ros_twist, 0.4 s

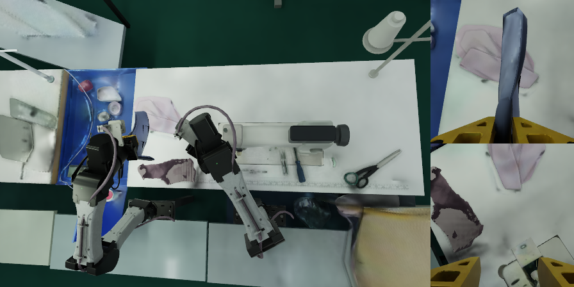R 263 -20 301, 26 52 -81, 86 -51 -5, 36. L 267 207 304, 64 1 -77, 7 -100 5, 9. Camera 137 -209 1151, 13 15 -98, 3 -99 -14

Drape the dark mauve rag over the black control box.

right_twist: {linear: {x: -0.019, y: 0.077, z: -0.055}, angular: {x: 0.04, y: -0.02, z: 0.32}}
right_gripper: {position: 0.036}
left_twist: {linear: {x: 0.018, y: 0.096, z: 0.063}, angular: {x: -0.14, y: -0.02, z: -0.03}}
left_gripper: {position: 0.000}
